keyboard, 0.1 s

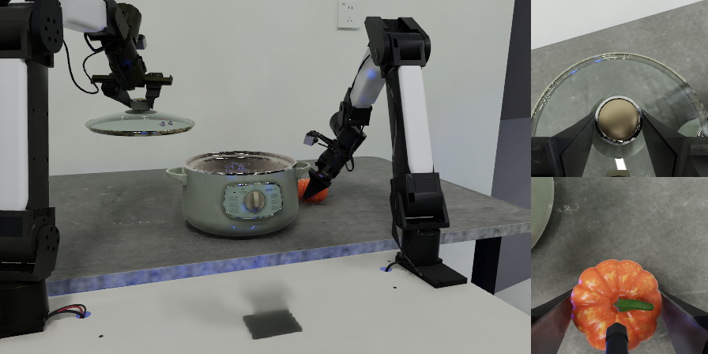R 112 309 1117, -54 83 15, 29 1 96, 78. L -277 89 1043, 2 69 72, 100 3 -5, 45. Camera 334, 0 24 97, 100 0 0

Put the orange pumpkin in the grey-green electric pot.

R> r6 x41 L> x45
